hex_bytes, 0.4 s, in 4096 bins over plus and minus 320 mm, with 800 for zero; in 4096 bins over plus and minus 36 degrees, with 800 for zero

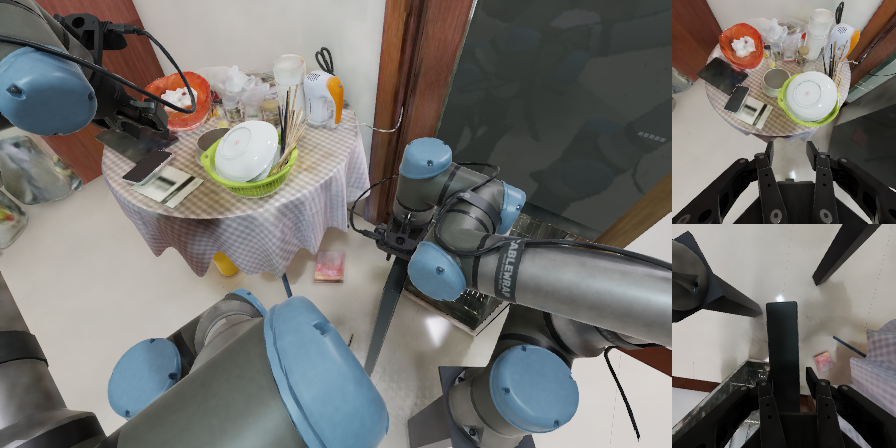R 149 622 392, 0 100 -1, -90 1 44, 48. L -355 343 499, 4 88 47, 100 -2 -4, 53. Camera 1273, 0 78 63, 100 0 0

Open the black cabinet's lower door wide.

7FD87A8017F97F98CE750800800800800800800635
